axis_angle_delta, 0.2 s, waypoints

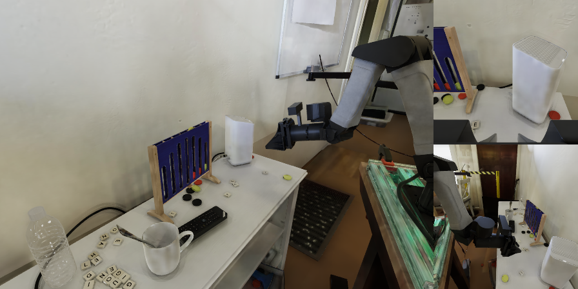R 408 -234 145, 95 -17 -25, -19 -98 -3, 28. Camera 318 567 504, 32 -85 -41, -94 -35 0

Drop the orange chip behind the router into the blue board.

position: 0.7 -3.2 -1.8; rotation: -0.29 0.34 0.90 3.8; gripper: 2.7
